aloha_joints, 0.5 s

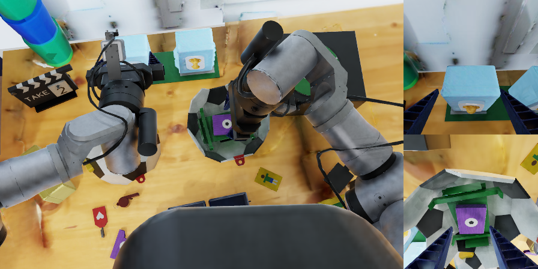R joints -46 -26 30 -88 -52 93 41, 381 -69 92, 0 19 -98, -100 -4 0, 62. L joints -46 41 -65 -94 -12 63 -3, 542 161 115, 88 5 -48, 6 -100 0, 103. Camera 139 2 888, 26 -1 -97, -4 -100 0
[-0.803, 0.723, -1.143, -1.645, -0.217, 1.100, -0.050, 1.00, -0.804, -0.456, 0.526, -1.530, -0.903, 1.628, 0.717, 0.60]

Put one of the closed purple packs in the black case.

[-0.803, 0.723, -1.143, -1.645, -0.217, 1.100, -0.050, 1.00, -0.809, -0.466, 0.563, -1.497, -0.915, 1.583, 0.702, 0.07]
